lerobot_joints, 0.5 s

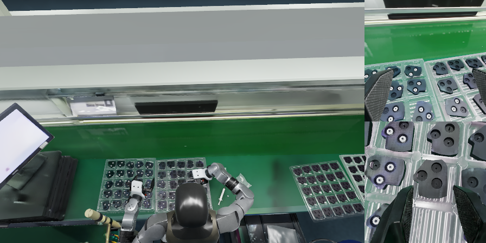R joints -45 -46 41 -6 12 29 67, 241 -41 31, -11 63 -77, 99 16 -1, 39. L joints 37 44 37 -49 -60 26 -8, 234 219 147, 93 -24 -27, -23 -97 5, 82. Camera -128 38 1177, 56 -1 -83, -3 -100 -1
{"right_j1.pos": -45.1, "right_j2.pos": -45.6, "right_j3.pos": 41.1, "right_j4.pos": -6.1, "right_j5.pos": 11.8, "right_j6.pos": 28.5, "right_j7.pos": 67.0, "right_grip.pos": 47, "left_j1.pos": 37.0, "left_j2.pos": 44.2, "left_j3.pos": 36.6, "left_j4.pos": -49.2, "left_j5.pos": -60.2, "left_j6.pos": 26.0, "left_j7.pos": -7.8, "left_grip.pos": 100}

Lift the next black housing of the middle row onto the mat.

{"right_j1.pos": -43.1, "right_j2.pos": -43.5, "right_j3.pos": 41.8, "right_j4.pos": -0.5, "right_j5.pos": 10.1, "right_j6.pos": 23.0, "right_j7.pos": 65.9, "right_grip.pos": 47, "left_j1.pos": 37.0, "left_j2.pos": 44.2, "left_j3.pos": 36.6, "left_j4.pos": -49.2, "left_j5.pos": -60.2, "left_j6.pos": 26.0, "left_j7.pos": -7.8, "left_grip.pos": 100}
